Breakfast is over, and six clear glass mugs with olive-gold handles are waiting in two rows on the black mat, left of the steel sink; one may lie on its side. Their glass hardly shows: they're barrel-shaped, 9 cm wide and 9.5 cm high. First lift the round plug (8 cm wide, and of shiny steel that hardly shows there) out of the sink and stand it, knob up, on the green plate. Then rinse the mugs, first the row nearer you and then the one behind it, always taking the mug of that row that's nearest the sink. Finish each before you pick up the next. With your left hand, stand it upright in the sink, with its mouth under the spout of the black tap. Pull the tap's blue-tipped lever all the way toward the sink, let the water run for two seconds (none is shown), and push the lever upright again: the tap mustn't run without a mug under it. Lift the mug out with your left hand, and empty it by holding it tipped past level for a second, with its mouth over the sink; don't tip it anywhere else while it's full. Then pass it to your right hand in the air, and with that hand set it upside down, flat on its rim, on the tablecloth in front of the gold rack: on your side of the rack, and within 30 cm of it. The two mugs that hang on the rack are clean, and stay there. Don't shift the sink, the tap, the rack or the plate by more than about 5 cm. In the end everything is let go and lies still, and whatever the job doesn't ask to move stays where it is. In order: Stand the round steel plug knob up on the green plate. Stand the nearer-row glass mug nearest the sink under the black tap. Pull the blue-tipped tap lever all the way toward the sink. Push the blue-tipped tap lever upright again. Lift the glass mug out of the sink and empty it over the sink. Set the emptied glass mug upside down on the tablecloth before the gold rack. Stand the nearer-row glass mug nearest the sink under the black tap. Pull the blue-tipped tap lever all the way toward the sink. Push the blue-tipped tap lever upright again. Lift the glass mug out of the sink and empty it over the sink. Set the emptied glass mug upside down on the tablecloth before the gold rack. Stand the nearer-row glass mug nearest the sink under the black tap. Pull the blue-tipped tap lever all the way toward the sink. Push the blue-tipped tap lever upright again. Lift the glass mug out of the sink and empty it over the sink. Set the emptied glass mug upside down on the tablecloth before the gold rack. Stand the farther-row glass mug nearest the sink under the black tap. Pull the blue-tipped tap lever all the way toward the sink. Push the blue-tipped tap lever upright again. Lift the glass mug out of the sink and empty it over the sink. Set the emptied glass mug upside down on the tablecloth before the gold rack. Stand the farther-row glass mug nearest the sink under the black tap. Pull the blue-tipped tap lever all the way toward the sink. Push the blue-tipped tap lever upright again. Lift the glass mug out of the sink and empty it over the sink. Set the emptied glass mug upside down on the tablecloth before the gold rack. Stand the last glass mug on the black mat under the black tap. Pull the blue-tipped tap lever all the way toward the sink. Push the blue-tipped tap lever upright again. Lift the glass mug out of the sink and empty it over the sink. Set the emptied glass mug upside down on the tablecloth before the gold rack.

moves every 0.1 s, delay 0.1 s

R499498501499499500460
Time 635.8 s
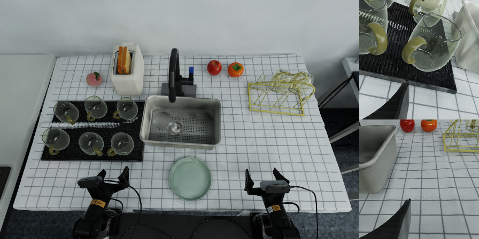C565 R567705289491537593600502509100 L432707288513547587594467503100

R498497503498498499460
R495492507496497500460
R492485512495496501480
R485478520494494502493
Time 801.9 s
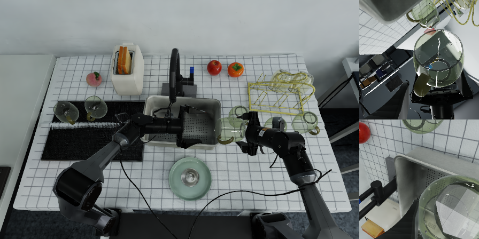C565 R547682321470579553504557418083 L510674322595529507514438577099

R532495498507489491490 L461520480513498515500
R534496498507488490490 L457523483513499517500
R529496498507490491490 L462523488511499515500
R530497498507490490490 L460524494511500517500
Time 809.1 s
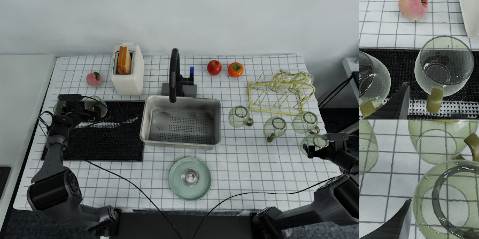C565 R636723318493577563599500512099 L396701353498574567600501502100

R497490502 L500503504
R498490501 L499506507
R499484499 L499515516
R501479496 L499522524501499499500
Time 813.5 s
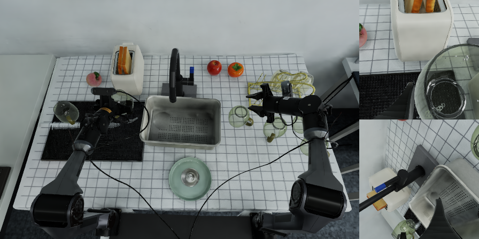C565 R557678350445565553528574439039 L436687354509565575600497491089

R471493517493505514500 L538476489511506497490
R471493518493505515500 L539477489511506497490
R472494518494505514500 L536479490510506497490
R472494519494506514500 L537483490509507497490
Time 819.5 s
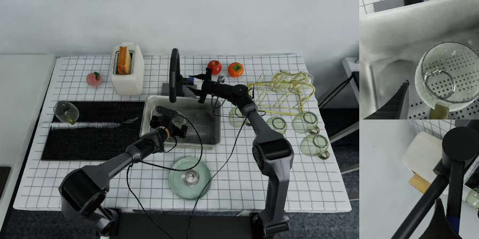C565 R501691381422531554478568429039 L487708338522574563594502465099

R495512482510492490500
R497509486509493492500
R497509487508494493500
R497509487507494493500
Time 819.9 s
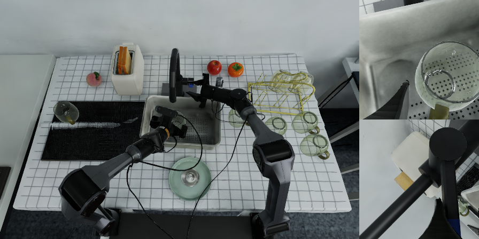C565 R500694377422534552491577437039 L487708338522574563594502465099

R497508487505494494500
R497508488505494495500
R497509488505494494500
R497508488503495496500
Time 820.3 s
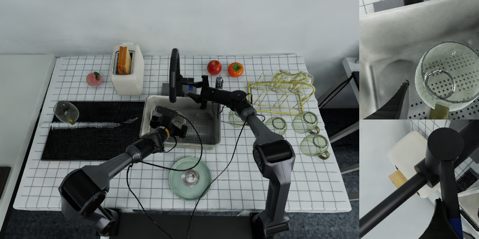C565 R501696376422535552498582443039 L487708338522574563594502465099

R497506489501496497500
R496505490499497498500
R496504491499497499500
R496504491499497499500
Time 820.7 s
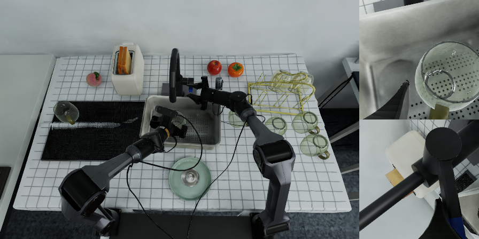C565 R501697375422535551501583444039 L487708338522574563594502465099

R496504491499497499500
R497503492
R497503493
R497502494
R497502495
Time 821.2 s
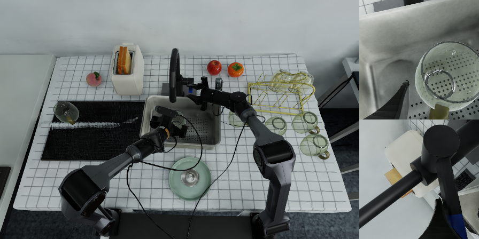C565 R500697375422535551501583444039 L487708338522574563594502465099

R497502496
R498503496
R498502496
R498502496
R498502497
R498503497
R498502497
R498502498
R498502498
R498502498
R498502498
R498502498
R498502498
R499502498
R499502498
R499502498
R498502498
R498502498
R498502498
R498502498
R498502498
R499502498
R499502498
R499502498
R499502498
R498502498
R499502498
R499502498
R499502498
R499502498
R498502498
R498502498
R498499500
R498495503
R498486510498500501500
R498478517497502503500
R502473526494507507500
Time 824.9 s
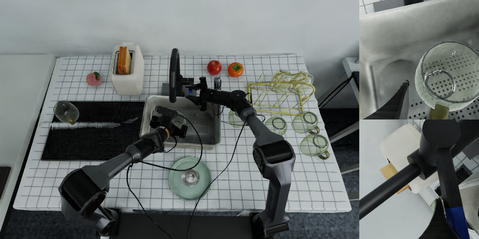C565 R498696373419537546505582443039 L487708338522574563594502465099

R508468534491512511500
R513466538488516514500
R516467539486517516500
R519470540485518516500
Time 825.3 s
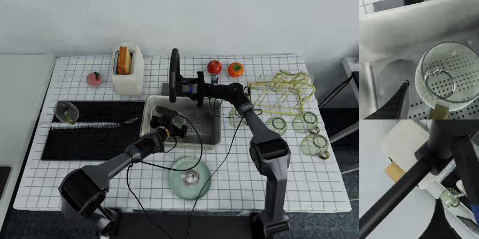C565 R495691376417537543497573431039 L487708338522574563594502465099

R520471542486519517500
R522472545486520518500 L502503503
R524472546486520518500 L503507506
R525474545487519517500 L504512511
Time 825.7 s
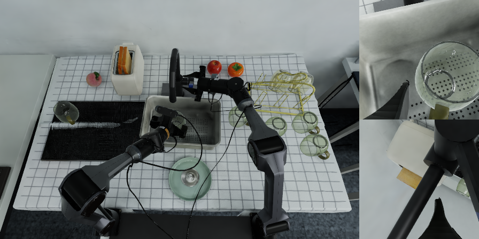C565 R495689381416534543481555419039 L487708338522574563594502465099

R526477542489518515500 L506515515
R526479539492517513500 L508513516
R526482534497515509500 L507507512
R525482532499514507500 L507506510
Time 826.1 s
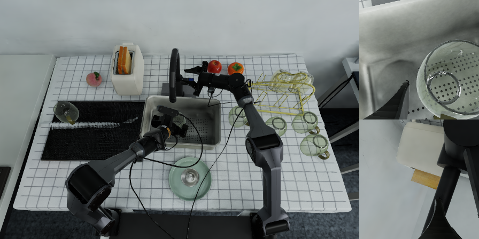C565 R496687386416531544468538413039 L487712341521575563594502466099

R525482530501513506500 L507506509
R525482530501513506500 L507506510
R525483529501513506500 L507506510
R525483529501512506500 L506505509
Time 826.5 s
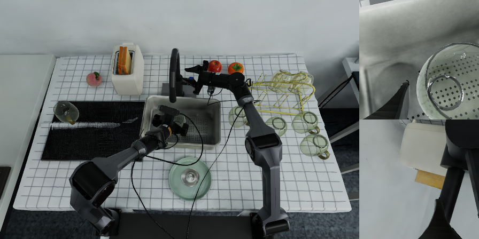C565 R496687388416530545466534412039 L488714343521575563594502466099

R525483528502512505500 L506505509
R525483527503512505500 L507505509
R525483527504512504500 L506503507
R525483527504512504500 L505502505
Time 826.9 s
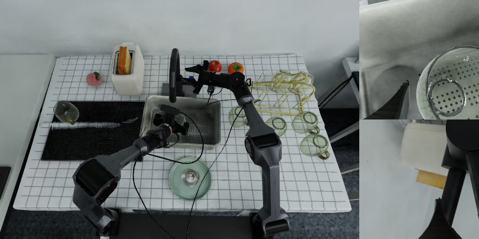C565 R497687388416530545464532412039 L489716344521575563594502466099

R522484524504511504500 L504501504
R516487518503509503500 L504501504
R511490512502506502500 L504501504
R508493508502504501500 L504501504
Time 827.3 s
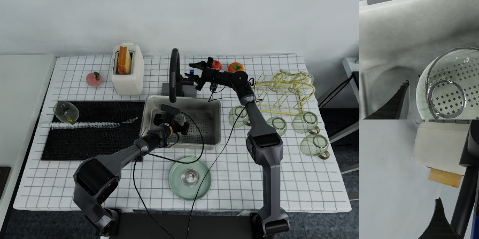C565 R501685393418527551457532415039 L489716345521575563594502465099

R507494505 L503500503
R504497503 L502500502
R503497502
R502497502
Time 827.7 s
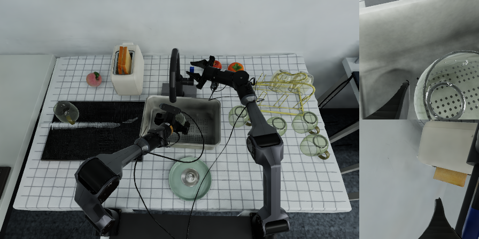C565 R502684394419526553455532417039 L490717345522574563594502465099

R502497501
R502498501
R502498501
R502498501
R502498501
R502498501
R502498501
R502498501
R502498501
R502498501
R502499501
R502499501
R502499501501500500526 L500500500500500500460
R502499501500500500526 L500500500500500500460
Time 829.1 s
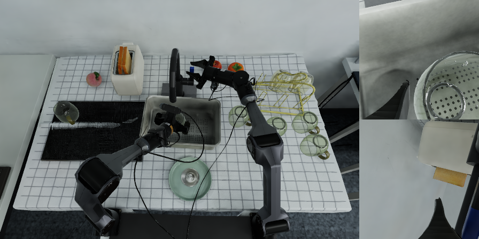C565 R503683395420525554455533417046 L490717346522574563594502465094

R497501498499499500513 L500500500500500500460
R491504495498497500500 L500500500500500500460
R491504494498497500500 L500500500500500500460
R491504494498498500500
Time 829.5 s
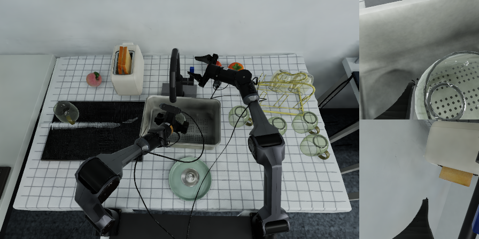C565 R505682396421525556453535419065 L490717346522574563594502465088

R491504495
R493504494 L501497500
R494503494 L502493500
R497502492 L505489500499498497490
R499501489 L508485500498496494490
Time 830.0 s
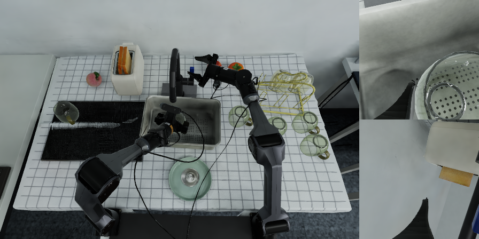C565 R505682396421525556453534419065 L490717345522575563594501465088

R503500486 L515480499496494490490
R505499483499497500500 L523477498495494486490
R508497479499497499500 L529479496493493483490
R511496476499496498500 L533482495491492481490
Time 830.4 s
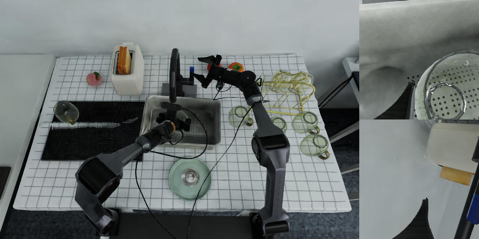C565 R509681394422526557452534419065 L494713346525576560596490473088

R513495473499497496500 L533487495490491480490
R513495470499496495500 L532489495489491480490
R512495466499496493500 L529489495488492480490
R512497463499495491500 L527487495488492480490
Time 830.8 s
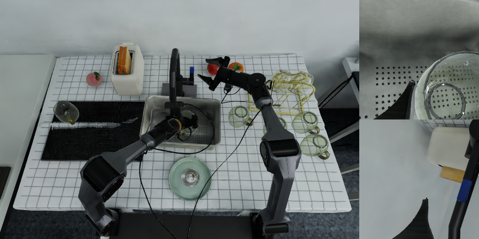C565 R517677388425529559451536420065 L503712344533578552594468487088

R512498461498495488535 L523485496489492479490
R512499459498496487535 L520482498489491479490
R512500457497496486520 L515480500489490479490
R511501457496497487500 L512477501489490479490
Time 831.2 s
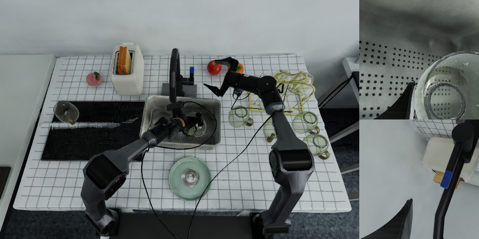C565 R523673378429538560456543421098 L509711342544579543586450504088

R511503457496497487500 L508476500488490479490
R510504456496497487500 L506474499488491480490
R509505455496497487500 L506472497487492480490
R508504454496497487500 L505469495487493480490
